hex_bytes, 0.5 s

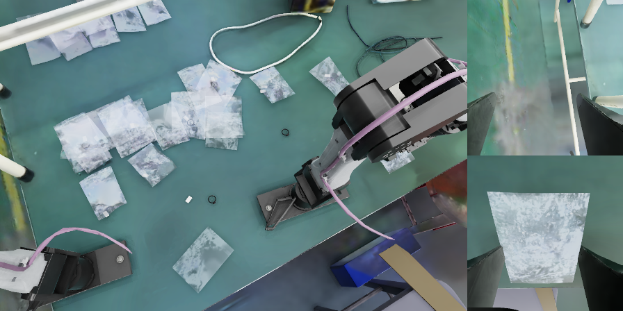R 388 658 299, -13 94 32, 88 -3 47, 78. L -667 389 180, -29 54 79, 94 2 34, 87. Camera 709, 1 92 38, 100 -1 0

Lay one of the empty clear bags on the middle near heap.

AFF5F98878C48407E32B0800800800800800800000
